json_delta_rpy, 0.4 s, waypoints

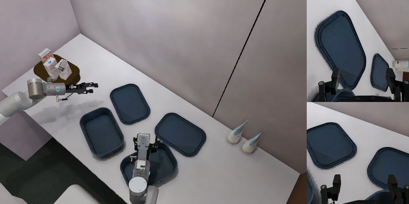R 557 -226 191, 80 46 -38, 50 -87 0, 69. L 620 158 158, 77 -45 -45, 20 -50 84, 68. Camera 247 -481 1120, 43 31 -85, 59 -81 0

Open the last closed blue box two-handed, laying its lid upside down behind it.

{"done": true}
